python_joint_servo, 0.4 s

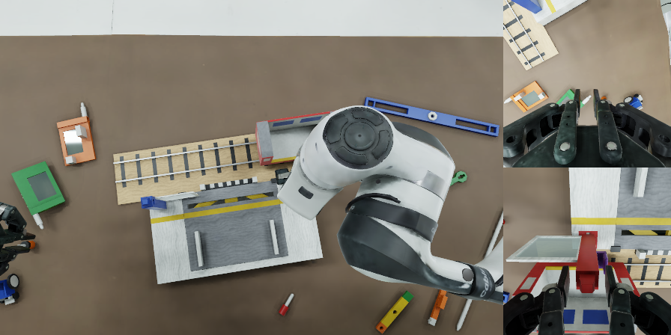R joints 146 -68 -80 -96 -66 83 -123, 541 -104 175, 0 -1 -100, -16 99 -1, 38. L joints -81 -56 52 -127 40 87 69, 416 401 259, 0 -1 -100, -95 30 0, 20. Camera 454 15 873, 15 -1 -99, 0 -100 1
right.servo_j([2.546, -1.183, -1.405, -1.678, -1.143, 1.443, -2.146])
right.gripper.move(0.038)
left.servo_j([-1.406, -0.970, 0.911, -2.221, 0.698, 1.524, 1.213])
left.gripper.move(0.020)

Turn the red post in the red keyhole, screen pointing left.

right.servo_j([2.537, -1.190, -1.403, -1.691, -1.144, 1.455, -2.143])
left.servo_j([-1.406, -0.970, 0.911, -2.221, 0.698, 1.524, 1.215])
